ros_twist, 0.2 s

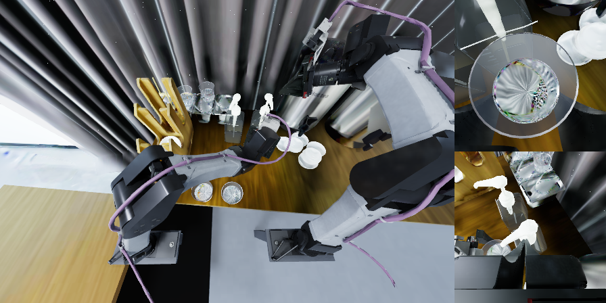R 464 -212 310, 45 80 -38, 87 -50 -1, 0. L 383 -167 105, 79 -44 -43, -50 -87 -3, 71. Camera 54 -10 586, 51 -1 -86, -1 -100 0

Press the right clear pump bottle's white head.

right_twist: {linear: {x: 0.000, y: 0.000, z: 0.000}, angular: {x: 0.00, y: 0.00, z: 0.00}}
right_gripper: {position: 0.000}
left_twist: {linear: {x: 0.001, y: -0.005, z: 0.017}, angular: {x: -0.04, y: -0.03, z: -0.01}}
left_gripper: {position: 0.052}
